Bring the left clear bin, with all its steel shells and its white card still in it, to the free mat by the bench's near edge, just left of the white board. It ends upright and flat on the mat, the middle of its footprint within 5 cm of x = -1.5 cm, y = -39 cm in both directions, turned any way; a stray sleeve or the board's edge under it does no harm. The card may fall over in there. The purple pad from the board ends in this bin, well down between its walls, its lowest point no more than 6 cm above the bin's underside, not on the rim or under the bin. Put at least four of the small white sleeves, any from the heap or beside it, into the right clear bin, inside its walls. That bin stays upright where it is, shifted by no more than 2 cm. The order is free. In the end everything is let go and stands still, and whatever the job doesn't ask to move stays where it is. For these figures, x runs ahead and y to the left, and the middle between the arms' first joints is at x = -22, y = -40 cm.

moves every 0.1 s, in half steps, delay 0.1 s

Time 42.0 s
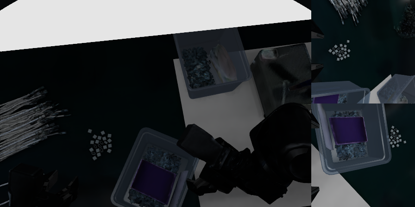C572 R526691273469593521555499584089e619621256 L452685265523576561595494471041e429631154

hold
hold
hold
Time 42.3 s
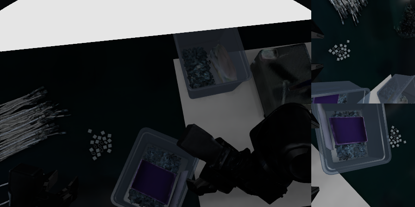C572 R526691273469593521555499584089e619621256 L452685265523576561595494471041e429631154

done
